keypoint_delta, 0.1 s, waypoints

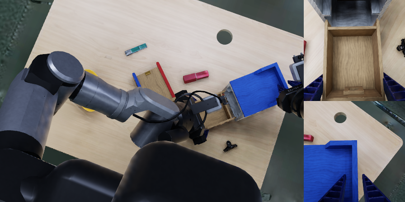R 359 1076 221, -21 81 54, 93 0 37, 29. L 145 1178 150, 53 83 18, 35 -2 -94, 88. Camera 1226, 0 99 16, 100 0 0

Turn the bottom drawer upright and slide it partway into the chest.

R499510506503498502495499498 L504501503485501540513499464
